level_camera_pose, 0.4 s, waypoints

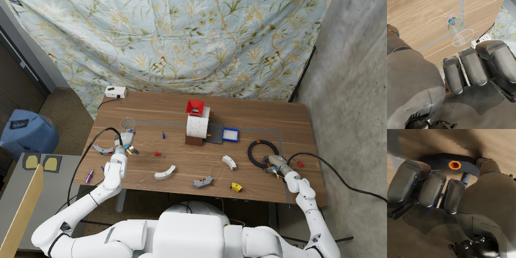R 445 1317 578, -25 96 9, -20 3 -98, 19, tips -34 -157 232, -32 -186 232, -9 -152 134, 12 -153 130, 32 -157 124. L -316 1138 622, -9 97 24, -31 -26 92, 95, tips -66 118 226, -70 232 225, -23 155 128, -2 156 126, 18 164 119. Camera 1329, 1 84 54, 100 -1 0
R611829394475596509480503402019t500500500i500500500m500500500r500500500l500500500 L421784405491597524469474592095t500500500i500500500m500500500r500500500l500500500

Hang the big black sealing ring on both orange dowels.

R598796402450586509475495403000 L421784406492597524469474592095
